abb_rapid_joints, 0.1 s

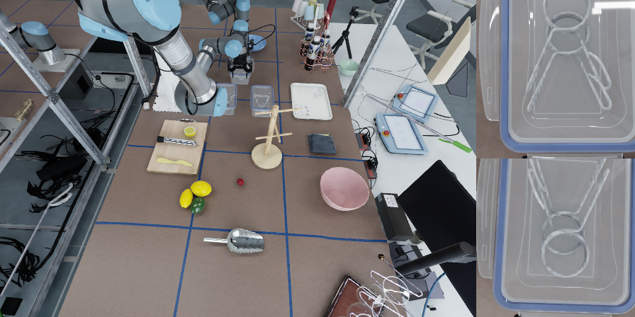R joints 20 -30 77 -90 103 -14, 353 111 78, 0 5 -100, 100 -2 0, 79. L joints -34 -95 -113 -106 -114 24, 355 342 77, 0 -5 -100, -100 2 0, 79. Camera 396 -1134 1002, -2 57 -82, 100 5 1
T_ROB_R: MoveAbsJ [19.9,-30.5,77.0,-90.2,103.0,-13.7], vmax, fine, tool0;
T_ROB_R: g_MoveTo 79.1;
T_ROB_L: MoveAbsJ [-34.0,-95.1,-113.0,-106.4,-113.5,24.4], vmax, fine, tool0;
T_ROB_L: g_MoveTo 79.3;

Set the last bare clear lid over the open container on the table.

T_ROB_R: MoveAbsJ [19.8,-30.7,76.3,-89.2,103.0,-13.2], vmax, fine, tool0;
T_ROB_R: g_MoveTo 87.6;
T_ROB_L: MoveAbsJ [-33.8,-95.3,-112.2,-107.1,-113.4,24.5], vmax, fine, tool0;
T_ROB_L: g_MoveTo 87.6;
